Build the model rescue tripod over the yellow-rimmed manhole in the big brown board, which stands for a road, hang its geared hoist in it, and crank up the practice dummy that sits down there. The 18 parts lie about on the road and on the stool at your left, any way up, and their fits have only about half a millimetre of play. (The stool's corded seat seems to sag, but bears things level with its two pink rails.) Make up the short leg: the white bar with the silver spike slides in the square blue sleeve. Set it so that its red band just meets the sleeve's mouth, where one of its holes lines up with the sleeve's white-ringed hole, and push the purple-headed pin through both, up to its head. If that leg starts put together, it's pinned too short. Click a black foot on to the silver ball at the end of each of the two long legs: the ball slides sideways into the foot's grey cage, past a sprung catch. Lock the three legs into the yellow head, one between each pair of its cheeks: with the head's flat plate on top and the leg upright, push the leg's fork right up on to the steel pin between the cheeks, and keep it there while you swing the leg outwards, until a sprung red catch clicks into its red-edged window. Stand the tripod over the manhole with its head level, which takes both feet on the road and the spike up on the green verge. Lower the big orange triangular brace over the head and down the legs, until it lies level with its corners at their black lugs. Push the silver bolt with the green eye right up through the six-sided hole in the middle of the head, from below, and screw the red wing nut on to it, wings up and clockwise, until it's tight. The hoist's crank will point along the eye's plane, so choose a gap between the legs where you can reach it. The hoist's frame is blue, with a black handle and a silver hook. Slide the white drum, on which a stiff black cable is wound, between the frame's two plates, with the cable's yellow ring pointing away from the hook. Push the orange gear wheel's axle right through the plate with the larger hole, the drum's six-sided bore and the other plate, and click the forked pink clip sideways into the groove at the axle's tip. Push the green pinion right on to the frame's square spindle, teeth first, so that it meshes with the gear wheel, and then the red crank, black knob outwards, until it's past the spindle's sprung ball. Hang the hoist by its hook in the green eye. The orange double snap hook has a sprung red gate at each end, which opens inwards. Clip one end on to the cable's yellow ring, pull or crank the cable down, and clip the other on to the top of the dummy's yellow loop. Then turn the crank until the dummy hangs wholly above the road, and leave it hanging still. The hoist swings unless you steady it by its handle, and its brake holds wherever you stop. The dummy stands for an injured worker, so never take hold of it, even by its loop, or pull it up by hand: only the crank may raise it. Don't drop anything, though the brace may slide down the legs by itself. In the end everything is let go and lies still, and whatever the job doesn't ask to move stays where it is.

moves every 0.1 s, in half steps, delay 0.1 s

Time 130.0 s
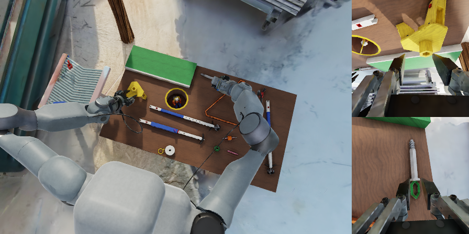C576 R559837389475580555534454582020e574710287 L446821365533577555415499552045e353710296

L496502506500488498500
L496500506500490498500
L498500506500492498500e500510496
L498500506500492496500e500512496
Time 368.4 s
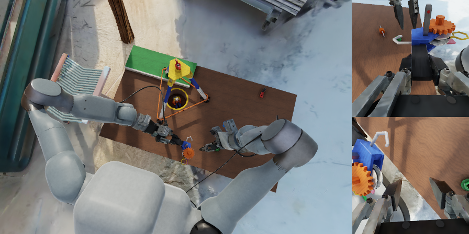C576 R538819290452587494578546543048e577665276 L512815294579549463465486407024e383715323

R518516499499490484500 L510514494
R530526503499486474500
R536532504499482468500
R534530504499482468500e479506517
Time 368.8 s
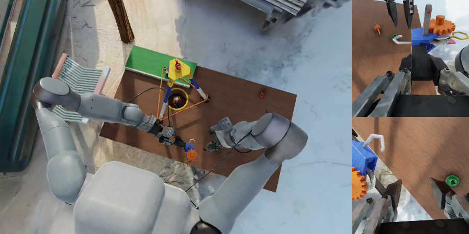C576 R544824291467594490580534550048e571665280 L512816294579549463465486407024e386716324

R536532502499482468500e493512512
R532530507501484470500
R516518503501490482500
R516516501499490484500e508514502
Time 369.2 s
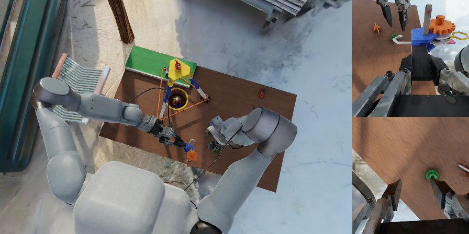C576 R551829292489599487579516559048e567667284 L512816294579549462465486408024e386716324

R524518499499490480500e518520499
R516520503499490482500
R508510502500494490500
R510508502500496492500e514514497
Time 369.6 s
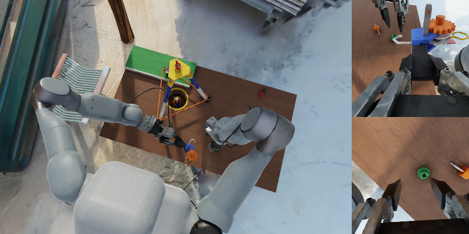C576 R554832292499599487576509564048e568670285 L512816294579549462465486408024e386716324

R514510501500496490500e520516495
R510510502500496490500
R508508502502496492500
R508506502500496492500
